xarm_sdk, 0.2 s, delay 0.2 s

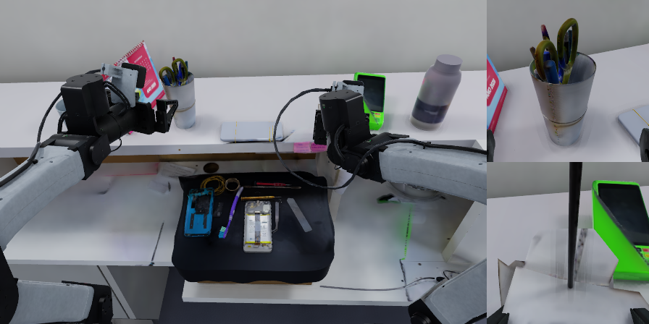R 392 -179 416, 94 -16 -29, -16 -99 1, 60. L 383 230 473, 92 -34 -19, -35 -94 1, 98. Camera -253 -3 872, 74 5 -67, 4 -100 -3
right.set_servo_cartesian([391.8, -178.8, 415.7, 177.6, -72.9, -7.0])
right.set_gripper_position(522)
left.set_servo_cartesian([382.6, 229.6, 472.6, 176.7, -78.9, -17.1])
left.set_gripper_position(847)

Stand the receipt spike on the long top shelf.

right.set_servo_cartesian([454.5, -152.5, 425.1, 178.0, -73.4, -3.5])
right.set_gripper_position(472)
left.set_servo_cartesian([382.6, 229.6, 472.6, 176.6, -79.0, -17.0])
left.set_gripper_position(850)
